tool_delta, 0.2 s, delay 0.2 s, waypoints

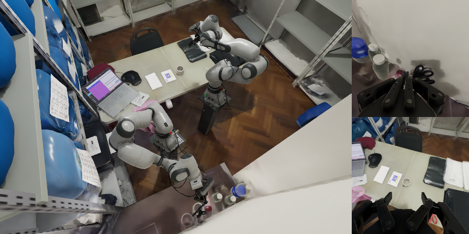R 151 1051 1328, -33 88 33, 71 1 70, 89. L 189 1254 75, 37 65 -66, -65 -33 -69, 6. Camera 1440, 0 87 49, 100 0 0

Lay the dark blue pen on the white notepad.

L553501439499496498495
